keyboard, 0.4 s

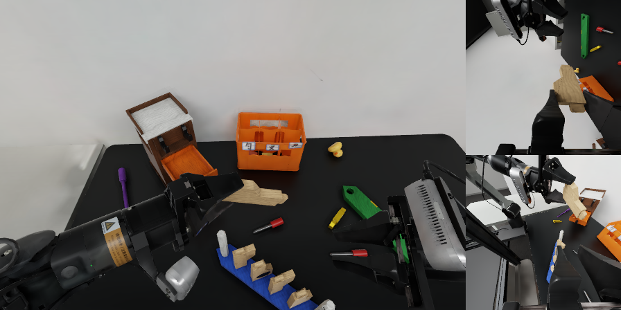R 126 323 115, -86 47 20, 27 9 96, 28. L -19 286 181, 85 15 51, -26 96 14, 48. Camera 628, -3 76 65, 100 4 0

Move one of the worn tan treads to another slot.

R> a3 r8 s11 i2 e2 j4 L> d15 f10 s23 k6 e8 x5
